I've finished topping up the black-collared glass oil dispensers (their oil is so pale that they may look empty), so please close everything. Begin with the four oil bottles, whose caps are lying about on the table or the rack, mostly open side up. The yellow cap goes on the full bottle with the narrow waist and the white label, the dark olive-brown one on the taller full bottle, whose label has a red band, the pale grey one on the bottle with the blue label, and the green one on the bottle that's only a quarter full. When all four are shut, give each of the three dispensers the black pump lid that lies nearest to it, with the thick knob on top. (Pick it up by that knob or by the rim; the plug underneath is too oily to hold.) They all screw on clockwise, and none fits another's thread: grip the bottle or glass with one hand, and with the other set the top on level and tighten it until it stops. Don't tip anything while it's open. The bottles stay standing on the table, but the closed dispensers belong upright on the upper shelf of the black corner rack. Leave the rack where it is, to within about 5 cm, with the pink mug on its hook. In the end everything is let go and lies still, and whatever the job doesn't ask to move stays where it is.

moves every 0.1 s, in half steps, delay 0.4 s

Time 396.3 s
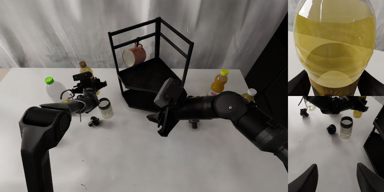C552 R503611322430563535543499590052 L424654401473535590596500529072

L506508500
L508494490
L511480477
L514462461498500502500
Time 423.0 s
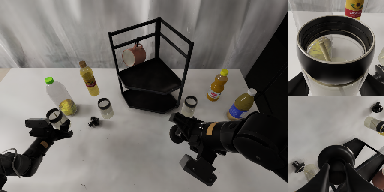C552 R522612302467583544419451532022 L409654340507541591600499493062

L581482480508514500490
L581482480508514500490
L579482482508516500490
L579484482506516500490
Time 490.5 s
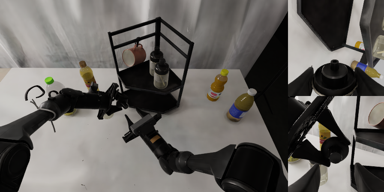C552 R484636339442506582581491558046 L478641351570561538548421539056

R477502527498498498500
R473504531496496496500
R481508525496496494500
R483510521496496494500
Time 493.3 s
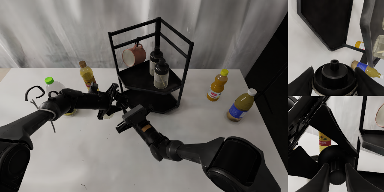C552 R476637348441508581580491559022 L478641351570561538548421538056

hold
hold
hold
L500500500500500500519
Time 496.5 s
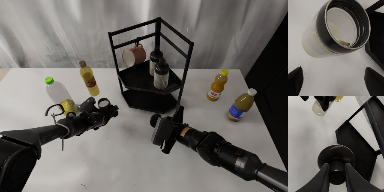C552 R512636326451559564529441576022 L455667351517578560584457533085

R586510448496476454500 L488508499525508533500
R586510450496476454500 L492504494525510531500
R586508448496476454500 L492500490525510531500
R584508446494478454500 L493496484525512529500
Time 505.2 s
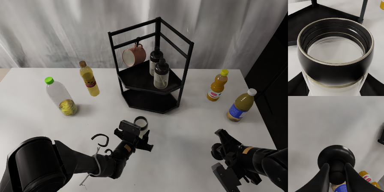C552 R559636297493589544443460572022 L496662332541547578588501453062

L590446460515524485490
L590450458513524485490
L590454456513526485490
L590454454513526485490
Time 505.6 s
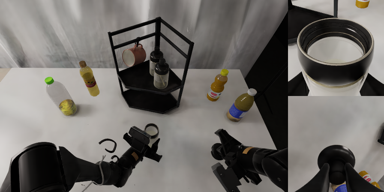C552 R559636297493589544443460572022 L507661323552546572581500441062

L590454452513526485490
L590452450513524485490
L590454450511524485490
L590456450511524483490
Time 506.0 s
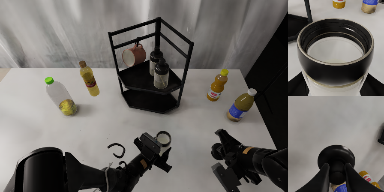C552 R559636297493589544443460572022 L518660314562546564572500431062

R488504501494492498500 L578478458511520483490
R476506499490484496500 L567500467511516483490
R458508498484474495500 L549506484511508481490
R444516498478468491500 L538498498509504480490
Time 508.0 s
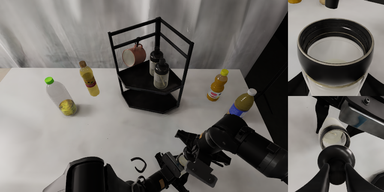C552 R536641298491598516412485546022 L538671298575543550555500417062

R498508492
R500506492
R500506492
R500506494
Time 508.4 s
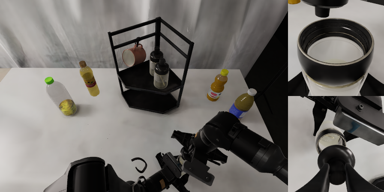C552 R534641298492599513411487543022 L538671298575543550555500417062

R500504496
hold
hold
hold
hold
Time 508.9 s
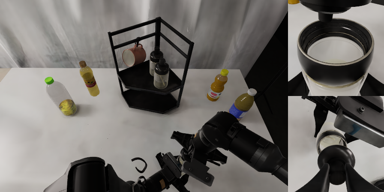C552 R534642297493599512410488543022 L538671298575543550555500417062

R500508496496498496500
R500514492492498494500
R500520494492498492500
R500522496492500492500
R502522498492500492500
R502522500492500492500
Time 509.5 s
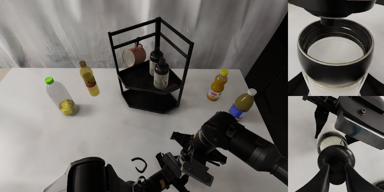C552 R534643296494599510410490543022 L538671298575543550555500417062

R502522500492500492500
R502520502494500494500
R502512502
R502512502
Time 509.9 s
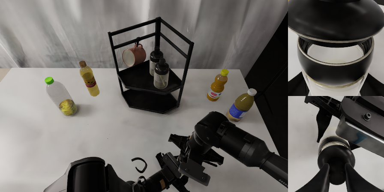C552 R534646296497600505409495542022 L538671298575543550555500416062

R500514500
R500518502
R500522500
R502522500
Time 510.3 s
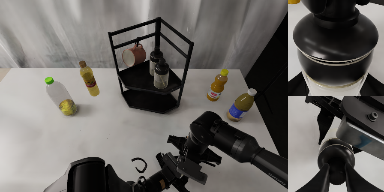C552 R534649296500600502409499542022 L538671298576543550555500416062

R502520500
R502520500498546500500
R502520500498592500500
R502520498496628500500
R502520498496642500500
R502520498496644500500
R502520498496646500500
R502520498496646500500
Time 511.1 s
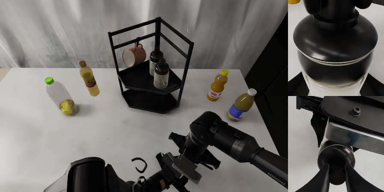C552 R534649296500600502424499565022 L538671298576543550555500416062

R502518498498646500500
R502514498498644500500
R504514498498644500500
R504514498498644500500
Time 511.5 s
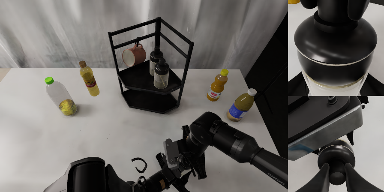C552 R535650296501600500492500600022 L538671298576543550555500416062

R504514498498642500500
R504512498498642500500
R502512496498642500500
R502512496498642500500
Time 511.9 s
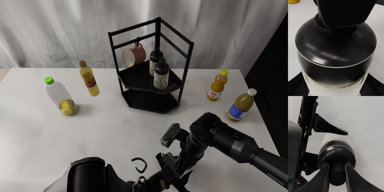C552 R536650296501600499567500574022 L538671298576543550555500416062

R502512496498642500500
R502512496496642500500
R502512496496642500500
R500510498498644500500
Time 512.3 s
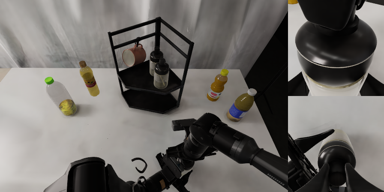C552 R536651295500600499600500504022 L538671298576543550555500416062

R500510498498646500500
R502510498498602500500
R502508500498556500500
R502508500500520500500
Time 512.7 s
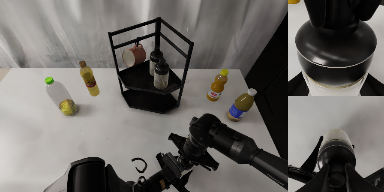C552 R536651294499600499574500433022 L538671298576543550555500416062

R502508500500510500500
R502508500500508500500
R502508500500506500500
R502508500
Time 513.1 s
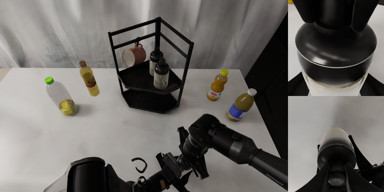C552 R535651294498600499533500406022 L538671298576543549555500416062

R502508500
R502506500
R502506500
R502506500
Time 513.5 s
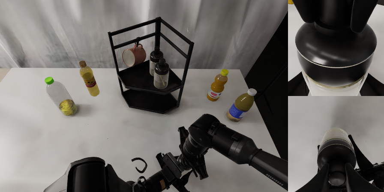C552 R535651294498600500530500405022 L538671298576543549555500416062

R502506500
R502506500
R500504500 L500494500
R500500500 L500486500
R500502500500500500517 L500488500
R500502500500500500517 L500488500
R500500500500498500510 L500488500
R500496502 L500488502
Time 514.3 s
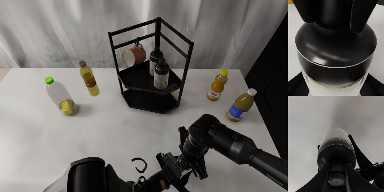C552 R535651294498600500529500404022 L538671298576543549555500416062

R498494504 L500488502
R498494504 L500488502
R498476504506498506500 L500490502
R498460506512498509500 L500490502
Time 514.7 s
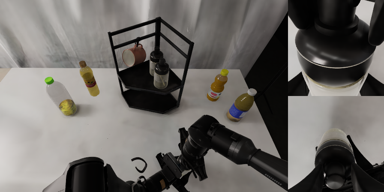C552 R535652293498600498528499404038 L538671297575544549554500416062

R498434508523494517500 L502490502
R500416510531492521500 L502492502
R509420514535480518500 L502492502
R515432517535472512500 L502492502
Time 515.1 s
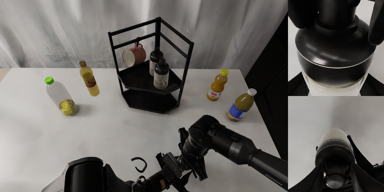C552 R535651293497600500528500404038 L538671297575544549554500416062

R523450519532462503500 L502492502
R527462521532458497500 L502492502
R529472521530456491500 L504476504502500496490
R529474521530456489500 L506458506504500494490
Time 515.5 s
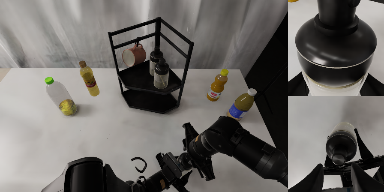C552 R535640294486598513533517407038 L538671297575545549555500416062

R527474519532456489500 L505434512504498494490
R527472519532456489500 L503412518504498492490
R525468519534458489500 L488426541504496494490
R525466519536458488500 L475448561504494494490
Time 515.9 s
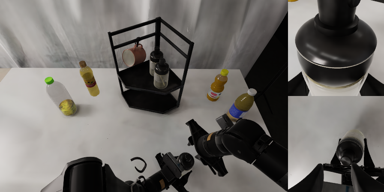C552 R538635297482595525552530420038 L538671297575545549555500416062

R523464519535460486500 L463478576504492496490
R523464517535460486500 L463492574502494496490
R523466517535460484500 L463496570502496494490
R523466515537460482500 L465494570502496492490
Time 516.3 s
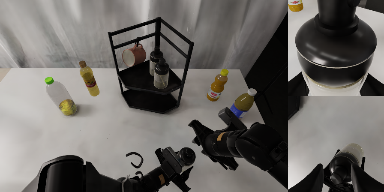C552 R542631300480592535570538440038 L536661300575544550556500417062

R519466513537462482500 L463486572504496492490
R517464513537464482500 L465478572506498492490
R515464513537464482500 L463472572506496492490
R513464511537466480500 L463466572506494492490
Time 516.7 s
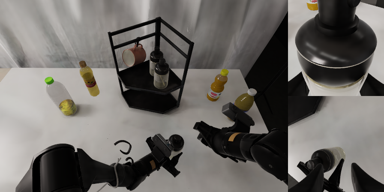C552 R546626303478586546584541464038 L528662313571545553560501420062

R513462511537466480500 L459458568504490492490
R512462509539468478500 L457454566504488494490
R512460509539468478500 L459444562504486494490
R508460510539470476500 L461434560504486494490
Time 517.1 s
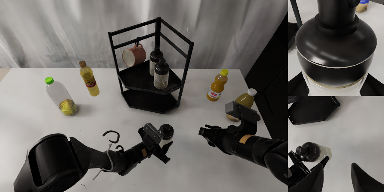C552 R549621305476579556592536489038 L520662324570545556562501422062

R508460510541472476500 L468420553504488494490
R508460508541472474500 L476408549504488494490
R510460508541474474500 L482398541504490494490
R506458506541474474500 L484394535504490494490
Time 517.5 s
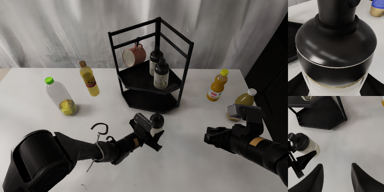C552 R551616307473571566596525512038 L511658334565545561568500427062

R504468504529484483500 L483394531506490492490
R502478502520492489500 L481394529506490492490
R502486502510498498500 L479394529506490494490
R502488502508500498500 L477392531506488494490
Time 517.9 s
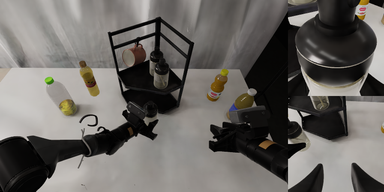C552 R552611309471561574595508530038 L505648340560546565573500432062

R502490502 L476394537506488494490
R502490502 L474396543508486492490
R502492500 L472402553510486494490
R500494500 L473406561510484494490
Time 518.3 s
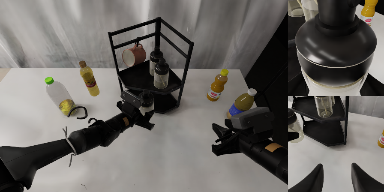C552 R553608309470555578593499536038 L501635344557546568577500436062

L473416571510484494490
L475422577510484496490
L482440585510486496490
L488454591508486498490
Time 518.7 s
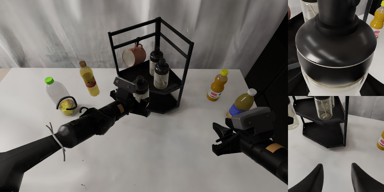C552 R553607309471554579593498536038 L496624350552546572582499442062

L494470592508488498490
L496476594508488498490
L500490592508490498490
L502500588508492498490
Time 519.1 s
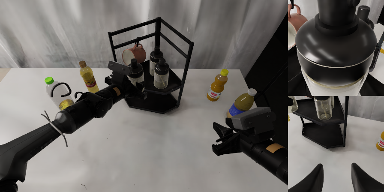C552 R553607309471553579593498536038 L492615362546544577586499449062

L505518570508494498490
L506524552508498496490
L508514538510500496490
L505504528512498493490
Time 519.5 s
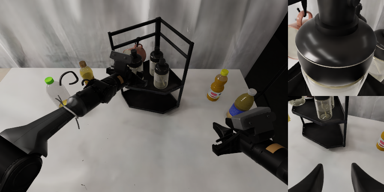C552 R553607309471553579593498536038 L491617376541544580589500454062

L503498522514498493490
L501492516514498495490
L501494514510498496490
L501494512510498496490
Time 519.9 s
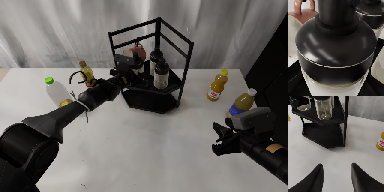C552 R553607309471553579593498536038 L491626382539546580590500456062

L503490512508498496490
L503490512508500498490
L502494510
L502500508504500498490
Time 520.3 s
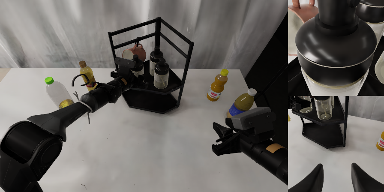C552 R553607309471553579593498536038 L491629383539545580590500456062

L502504506
L502504506
L502502506
L502502506
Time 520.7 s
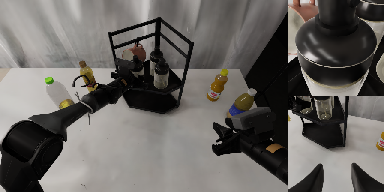C552 R553607309471553579593498536038 L491630383539544581590500456062

L500504506
L500502506
L502502506
L502504506
